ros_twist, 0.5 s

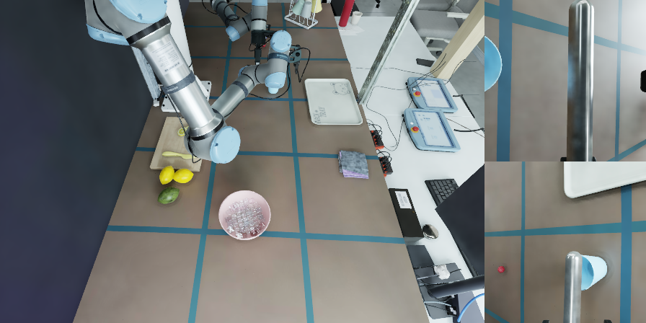R 482 -46 250, 0 64 -77, -1 -77 -64, 55. L 400 1 201, -1 -65 -76, -1 -76 65, 23. Camera 386 -1120 991, -4 56 -83, 100 5 -2

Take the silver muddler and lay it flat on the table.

right_twist: {linear: {x: 0.002, y: 0.057, z: -0.070}, angular: {x: 0.00, y: 0.01, z: -0.01}}
right_gripper: {position: 0.055}
left_twist: {linear: {x: 0.000, y: 0.000, z: 0.000}, angular: {x: 0.00, y: 0.00, z: 0.00}}
left_gripper: {position: 0.000}
